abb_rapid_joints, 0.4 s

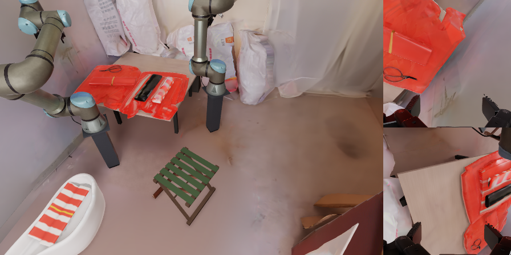R joints 44 -88 91 -64 -67 -86, 429 -550 735, -3 60 -80, -56 65 51, 87. L joints 72 -126 113 -103 -82 -15, 374 509 835, 46 0 -89, -1 100 0, 88. Camera -1121 272 1372, 63 -29 -72, -42 -91 -1
T_ROB_R: MoveAbsJ [43.8,-88.4,91.3,-64.0,-66.8,-86.4], vmax, fine, tool0;
T_ROB_R: g_MoveTo 87.2;
T_ROB_L: MoveAbsJ [72.3,-125.9,112.8,-103.3,-82.4,-15.5], vmax, fine, tool0;
T_ROB_L: g_MoveTo 87.6;

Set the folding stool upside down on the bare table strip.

T_ROB_R: MoveAbsJ [30.7,-89.5,88.3,-56.2,-63.6,-86.2], vmax, fine, tool0;
T_ROB_R: g_MoveTo 87.6;
